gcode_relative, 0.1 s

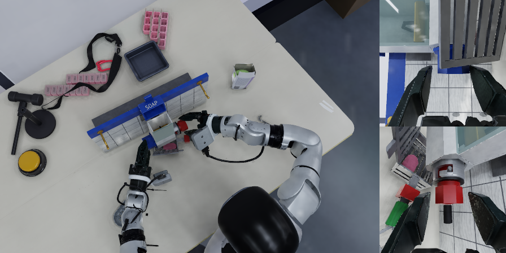R 348 -67 89, 62 59 -53, 70 -11 70, 47. L 367 61 86, 71 -70 1, 0 0 -100, 48. Camera 80 115 1139, 23 -17 -96, -59 -81 0

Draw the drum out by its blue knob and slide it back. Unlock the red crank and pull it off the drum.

T1 G91 G1 X1.3 Y0.7 Z-1.9 A0.0 B0.0 C0.0 S47.5
T2 G91 G1 X2.0 Y-0.8 Z-0.2 A0.0 B0.0 C0.0 S50.0
